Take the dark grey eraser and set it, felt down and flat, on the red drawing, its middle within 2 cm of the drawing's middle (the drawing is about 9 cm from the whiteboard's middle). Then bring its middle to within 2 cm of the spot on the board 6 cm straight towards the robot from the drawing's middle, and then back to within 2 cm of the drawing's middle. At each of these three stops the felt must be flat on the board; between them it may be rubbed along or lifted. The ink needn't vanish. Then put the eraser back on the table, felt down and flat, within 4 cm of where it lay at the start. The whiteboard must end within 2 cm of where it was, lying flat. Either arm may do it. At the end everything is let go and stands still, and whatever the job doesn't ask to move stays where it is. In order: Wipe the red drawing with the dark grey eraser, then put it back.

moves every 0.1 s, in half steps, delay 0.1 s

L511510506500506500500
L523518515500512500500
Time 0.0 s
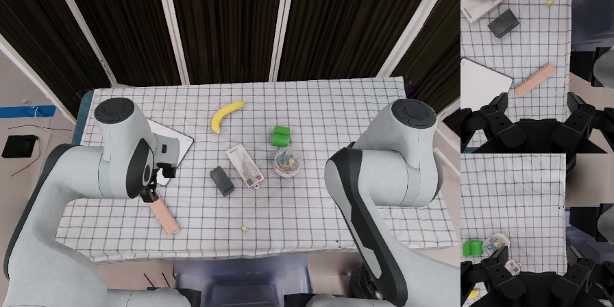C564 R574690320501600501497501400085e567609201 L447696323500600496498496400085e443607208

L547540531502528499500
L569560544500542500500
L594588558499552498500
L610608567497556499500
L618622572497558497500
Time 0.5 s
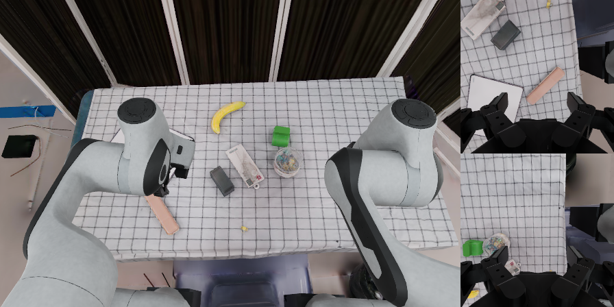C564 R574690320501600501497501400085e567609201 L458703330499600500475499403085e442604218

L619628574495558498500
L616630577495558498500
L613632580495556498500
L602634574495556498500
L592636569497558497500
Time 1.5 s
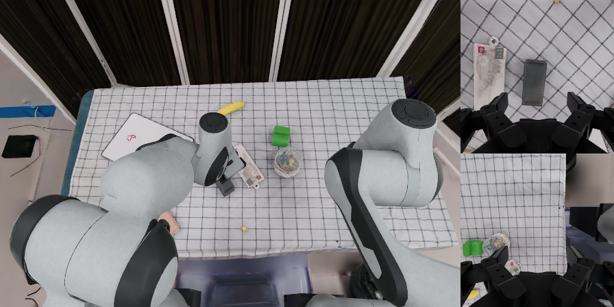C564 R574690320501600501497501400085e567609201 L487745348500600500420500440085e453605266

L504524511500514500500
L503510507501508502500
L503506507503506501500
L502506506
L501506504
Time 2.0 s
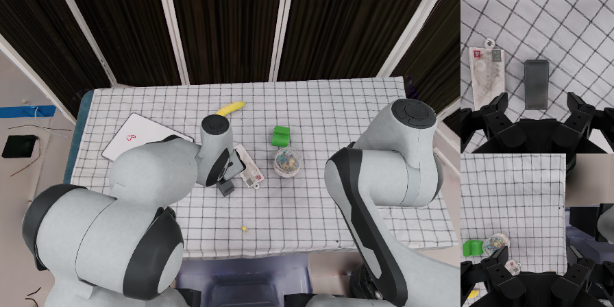C564 R574690320501600501497501400085e567609201 L487747349500600500417500444085e454606270

L501508502
L501506502
L501506502
hold
hold
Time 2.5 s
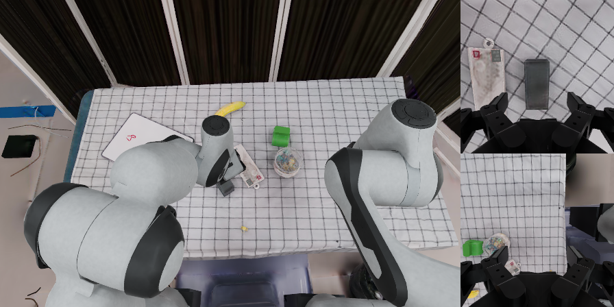C564 R574690320501600501497501400085e567609201 L487748349500600500416500445085e455606271

hold
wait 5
L499512498498500501495
L499524498498500501495
L499546498
L500566500
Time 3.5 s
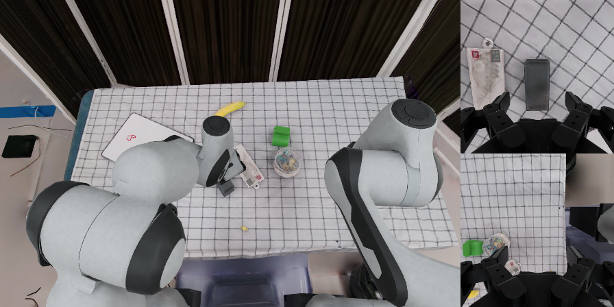C564 R574690320501600501497501400085e567609201 L488750349500600500416500446080e455607273

L499576503
L499580503
L500566504
L500550506
L502528506
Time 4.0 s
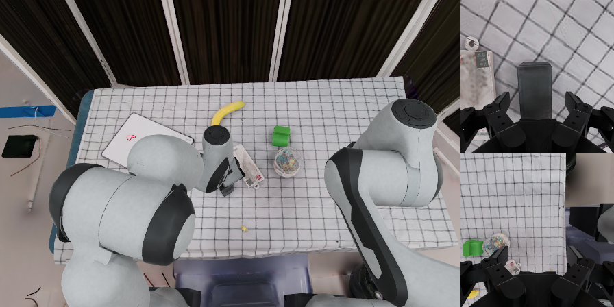C564 R574690320501600501497501400085e567609201 L487763348500600499415499447080e457612281

L503512507
L502502506502496499460
L502498506502496499460
L501498502503496501460
L501498502503496501460
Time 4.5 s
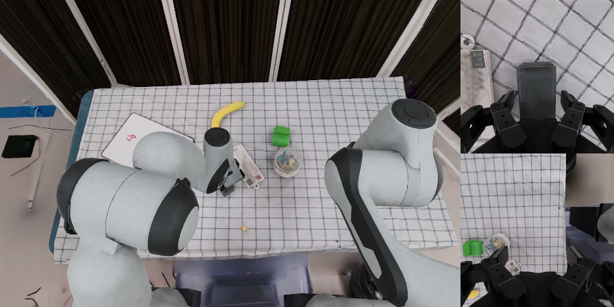C564 R574690320501600501497501400085e567609201 L488764349500600499415500447059e458613284

L500498500502496499460
L500498500500496500460
L497500499500498500460
L497500499500498500460
L499500498500500500460
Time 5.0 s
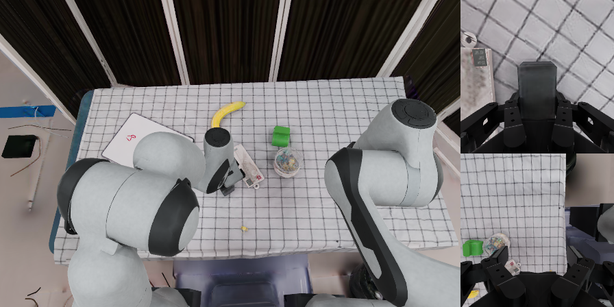C564 R574690320501600501497501400085e567609201 L488764350500600500416500446041e458613283

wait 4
L499488498
L499476498
L499456498
L499438496
L498434494
L496436491
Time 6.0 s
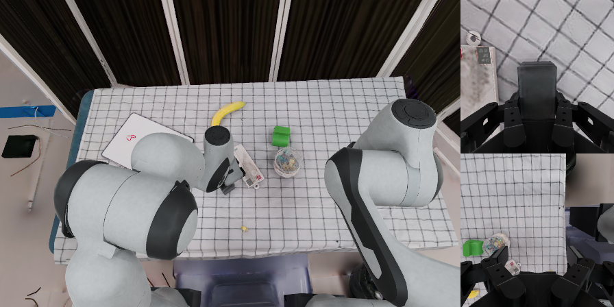C564 R574690320501600501497501400085e567609201 L488760351500600501416500445041e458612281

L497452488
L498468484
L499480481
L499486481
L500488483
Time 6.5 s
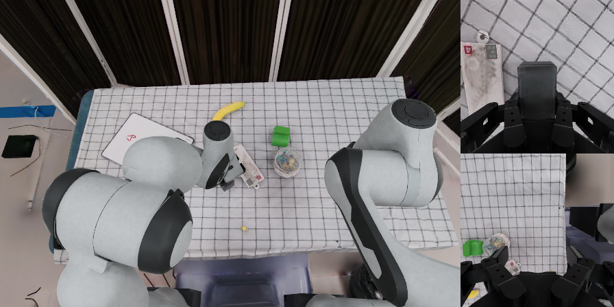C564 R574690320501600501497501400085e567609201 L487756351499600502416500445041e456609277

L500486485
L499486487
L497488493
L497492497
L496498500
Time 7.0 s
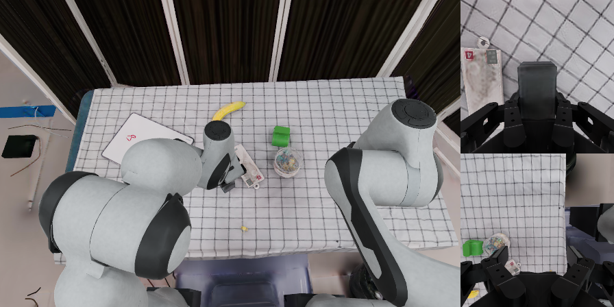C564 R574690320501600501497501400085e567609201 L488754349500600500416500445041e456609276

hold
L498504501
L501504502
L503504501
L503502503
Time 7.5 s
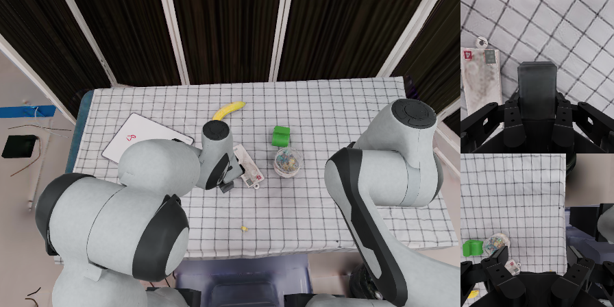C564 R574690320501600501497501400085e567609201 L487754349500600500416500446041e455608275

L503502503
L501502504
L501502504
L501502504
L498488505
L496474506
L469462521
L446450532
L408452549
L380460562
L362474569
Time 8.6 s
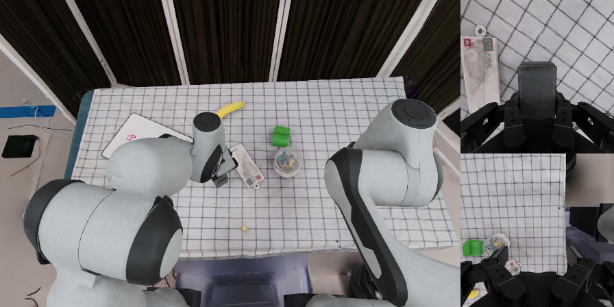C564 R574690320501600501497501400085e567609201 L477748355500600500416500446041e452607274

L357486573
L358494575
L364500579
L367508582
L366512587
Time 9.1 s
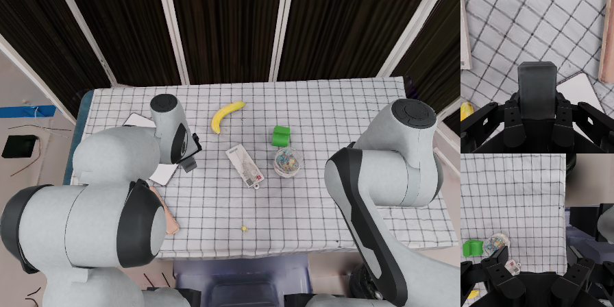C564 R574690320501600501497501400085e567609201 L449744367500600501416501445041e445608277

L367514589
L363514590
L363514590
L362514591
L362518593
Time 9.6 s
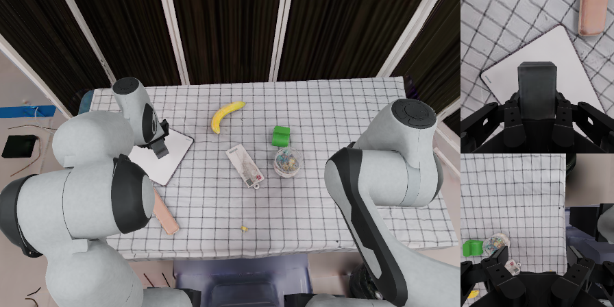C564 R574690320501600501497501400085e567609201 L423744381500600501416501445041e438614286

L360522593
L372538589
L382552583
L414570566
L439582554
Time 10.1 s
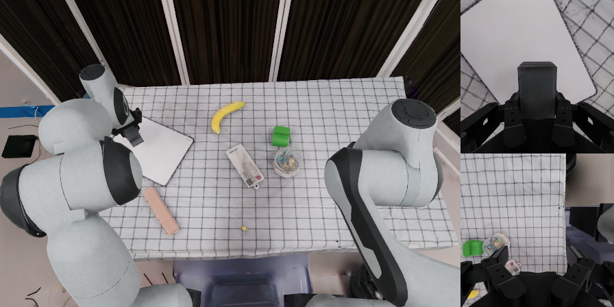C564 R574690320501600501497501400085e567609201 L399748393500600501416501445041e430623296

L470576538
L486564529
L494540524
L495520521
L495508519
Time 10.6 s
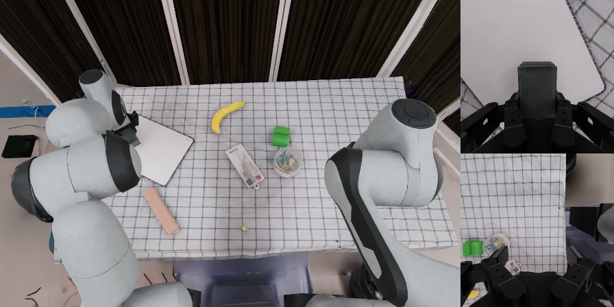C564 R574690320501600501497501400085e567609201 L396759396501600498416500445041e427631303

L495502519
L496504517
L496506512
L497518508
L500526504
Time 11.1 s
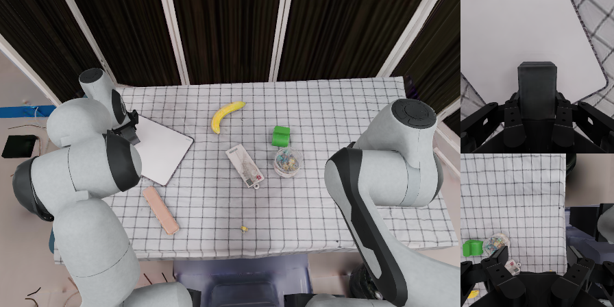C564 R574690320501600501497501400085e567609201 L395759398500600500416500445041e427632304

L499530503
L501530502
L501520502
L501510502
L501506502
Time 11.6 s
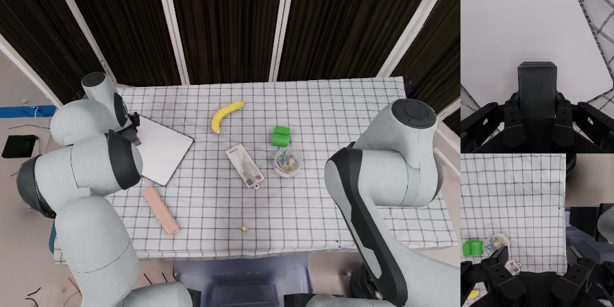C564 R574690320501600501497501400085e567609201 L395763398500600500416500446041e427633305

L501506502
L501506502
L501506502
L501506502
L501506502
L501506502
L502506499
L502506499
L502506499
L502506499
L502488493
L501472487
L503466458
L505460429
L507468403
L507474381
L507474398
L507474420
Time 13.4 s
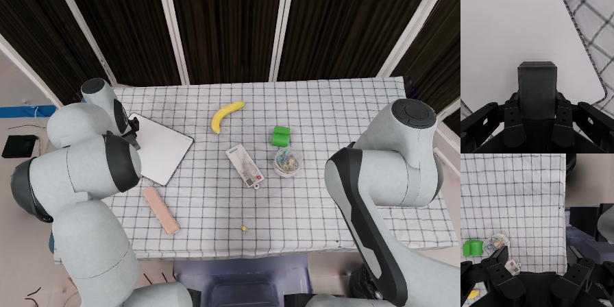C564 R574690320501600501497501400085e567609201 L395763390499600501416500446042e427630302

L507474441
L505474457
L504474466
L502478478
L502492489
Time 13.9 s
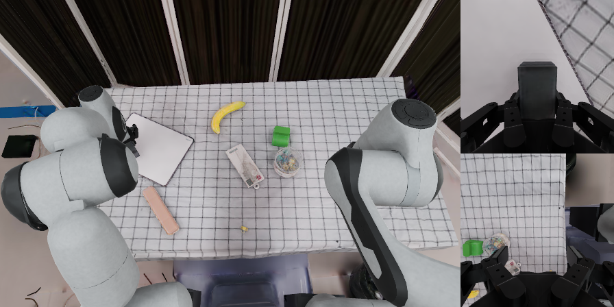C564 R574690320501600501497501400085e567609201 L395761383500600500416500446042e428625298

L502508495
L503522501
L502532506
L501528508
L499526513
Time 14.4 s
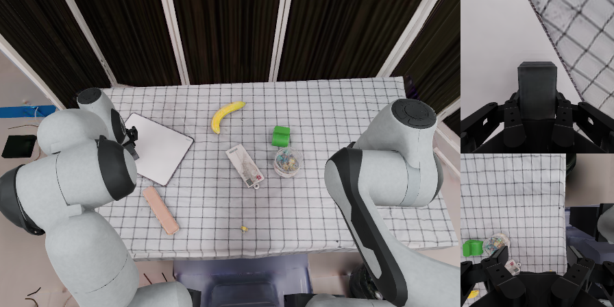C564 R574690320501600501497501400085e567609201 L396761381500600500416500446042e428624297

L497522514
L498522516
L498522516
L498522516
L498520516
L495514515
L495508515
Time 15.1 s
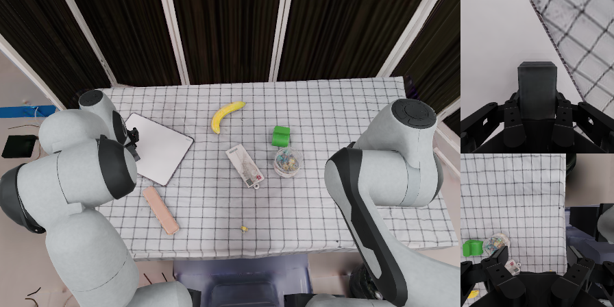C564 R574690320501600501497501400085e567609201 L396763381500600500416500446042e428625298

L495504510
L498504505
L499504503
L500504500
L500504500
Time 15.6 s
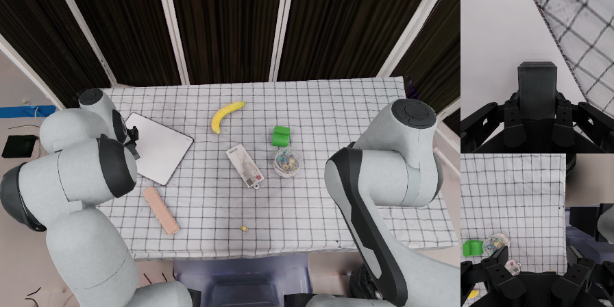C564 R574690320501600501497501400085e567609201 L396763383500600501416500446042e427626298

L500504500
L499504498
L501504497
L501504497
L501504497
L501504497
L501490497
L500478500
L499472520
L500468539
L498472561
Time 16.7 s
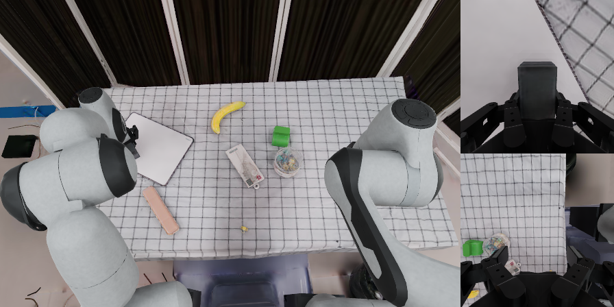C564 R574690320501600501497501400085e567609201 L396762385500600500416500446042e427627300

L498482576
L496494572
L496504566
L497508546
L498506529
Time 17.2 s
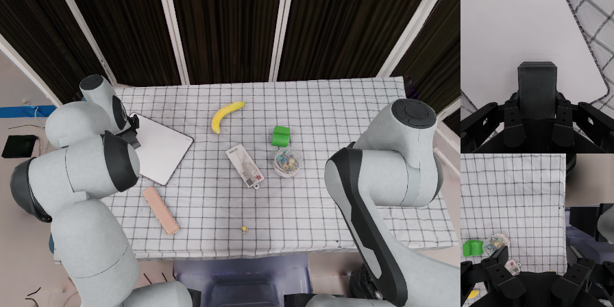C564 R574690320501600501497501400085e567609201 L395763396501600501415501447042e426632304

L500500515
L500504506
L501504504
hold
hold
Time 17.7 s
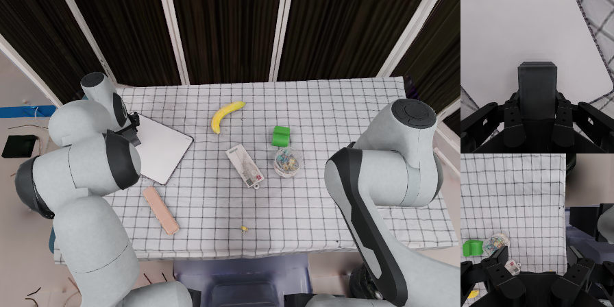C564 R574690320501600501497501400085e567609201 L395763398501600500416501446042e426633305

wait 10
L503486501
L503470501
L517438493
L531406486
L573392461
L608384436
L644404407
L662428387
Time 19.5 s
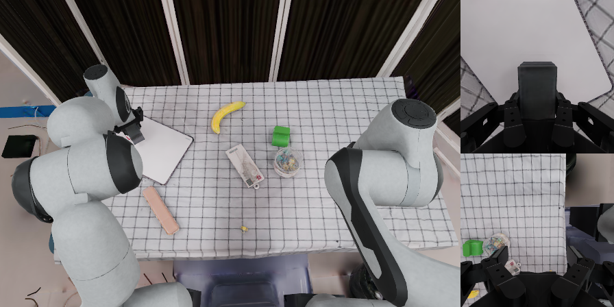C564 R574690320501600501497501400085e567609201 L403754398501600501416501446042e429628301

L665450377
L659462375
L654468377504496505490
L648468380504496505490
L647468382504496505490
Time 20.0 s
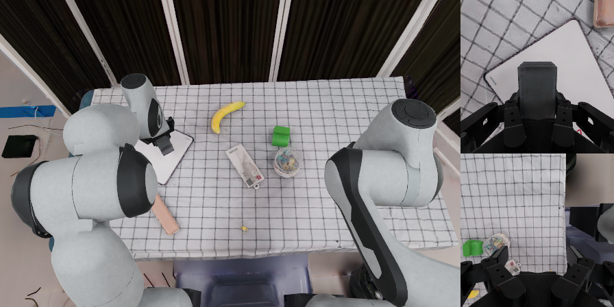C564 R574690320501600501497501400085e567609201 L434750383501600498415500447042e440617291

L646466385506496504490
L644466386506496504490
L640468387505496502490
L639476390505498502490
L636484391508498503490
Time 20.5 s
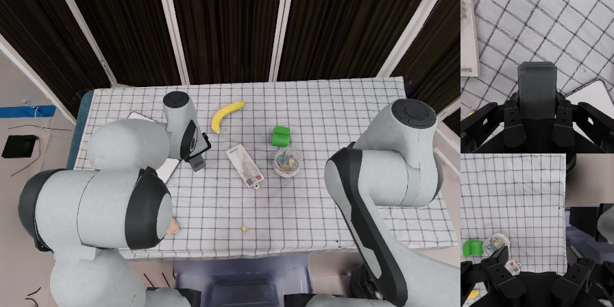C564 R574690320501600501497501400085e567609201 L467750364501600497416499446042e449611281

L618512402508496503490
L601538413506496504490
L562554435505496502490
L533564457505496502490
L508558476
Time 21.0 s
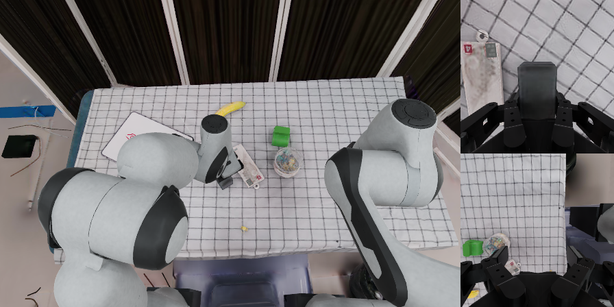C564 R574690320501600501497501400085e567609201 L488757351500600498415499447042e455611280

L495550487
L491532493
L492518497
L495504498
L495504498
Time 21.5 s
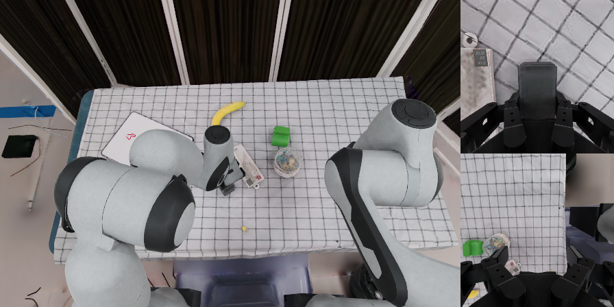C564 R574690320501600501497501400085e567609201 L488764350500600498416499446042e457614285

L495504498
L495504498
L495504498
L495504498
L495504498
L495504498
L495504498
L495504498
L495504498
L494504496
L494504496
L494504496
